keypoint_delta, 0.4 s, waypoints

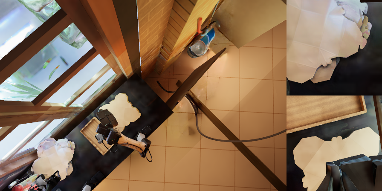R -274 1102 -176, -38 92 -3, -52 -19 84, 9. L -678 1089 -517, -28 90 33, 74 -2 67, 98. Camera 1382, 0 100 8, 100 0 0

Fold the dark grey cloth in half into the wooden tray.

R482489494480492505488493488 L500500500504500503497500497
